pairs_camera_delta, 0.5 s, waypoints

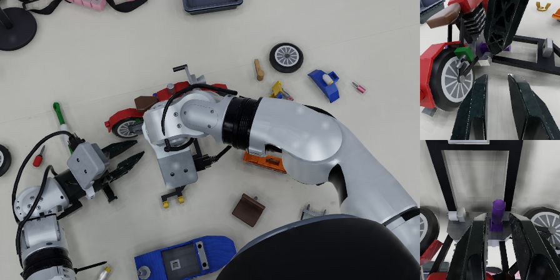R -74 -15 689, -10 4 99, -95 30 -11, 19. L -125 17 681, 77 -46 44, 58 80 -16, 18. Camera 684, 0 -34 -94

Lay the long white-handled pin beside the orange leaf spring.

R: position x=+3 y=-2 z=-29 rotation rx=-0.1 ry=+0.2 rz=+0.3 grip=+1 | L: position x=-18 y=+51 z=-27 rotation rx=-7.8 ry=-6.6 rz=-4.4 grip=+5
